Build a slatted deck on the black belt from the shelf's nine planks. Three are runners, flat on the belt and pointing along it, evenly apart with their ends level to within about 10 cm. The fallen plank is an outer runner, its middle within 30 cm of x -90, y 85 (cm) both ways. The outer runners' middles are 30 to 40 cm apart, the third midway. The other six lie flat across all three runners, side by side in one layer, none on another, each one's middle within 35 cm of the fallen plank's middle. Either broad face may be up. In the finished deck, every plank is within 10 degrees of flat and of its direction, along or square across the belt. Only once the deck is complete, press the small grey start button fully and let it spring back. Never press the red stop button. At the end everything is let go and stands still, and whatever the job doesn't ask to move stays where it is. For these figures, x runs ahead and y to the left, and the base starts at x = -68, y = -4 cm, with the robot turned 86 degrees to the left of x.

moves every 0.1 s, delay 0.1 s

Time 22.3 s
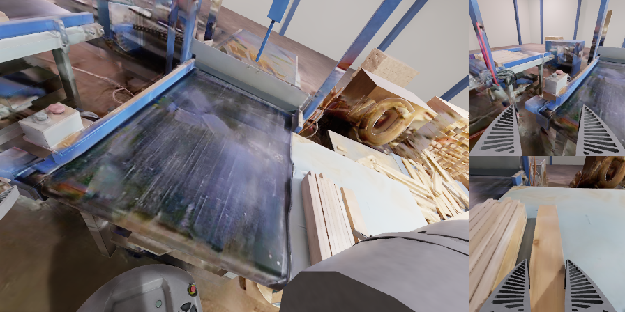C544 R689641326512564575599499484068e614556214 L412607294466538586593500536119e471552142 E471551

R501462495
R501478497
R501493497
R502498499
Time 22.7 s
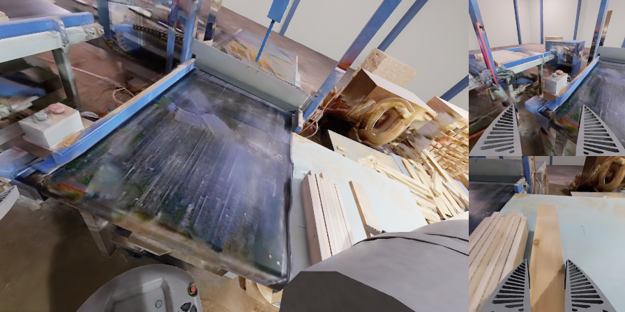C544 R689629326512565575599499485068e615548210 L412607294466538586593500536119e471552142 E471551

R502498500
R502498500
R502498500
R502498500
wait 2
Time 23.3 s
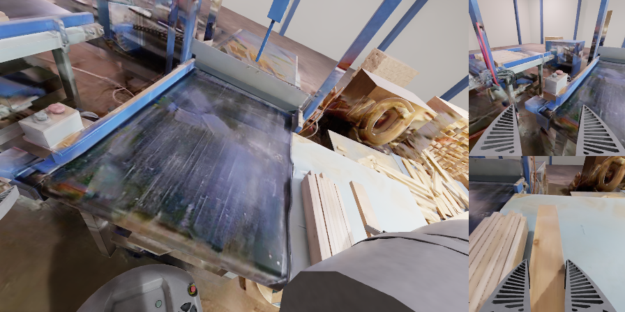C544 R689629325513565575599499484068e615548210 L412607294466538586593500536119e471552142 E471551

hold
R491500503
R482500506
R471500509
R466502509
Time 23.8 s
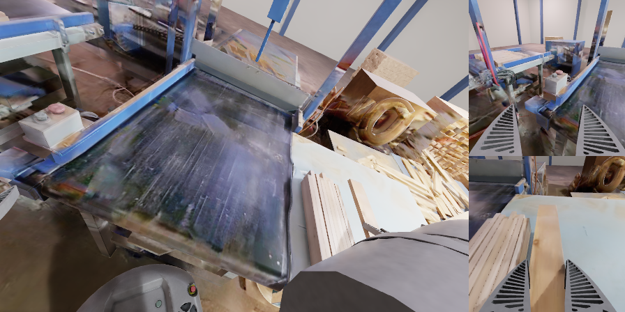C544 R685628327513565575599498484068e613547208 L412607294466538586593500536119e471552142 E471551

R463503510
R463502510
R463502510
R463502510500501501490
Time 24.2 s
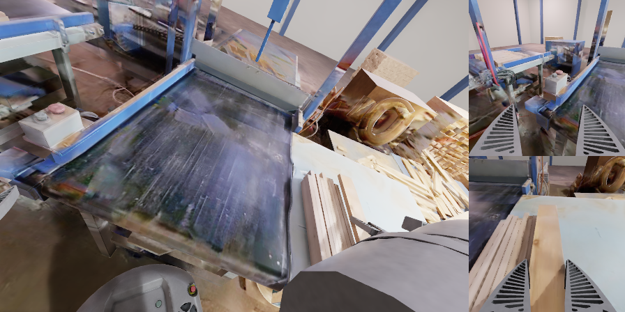C544 R672628332514565575599498484068e610546203 L412607294466538586593500536119e471552142 E471551

R463502511
R462502511
R462502511
R462501511
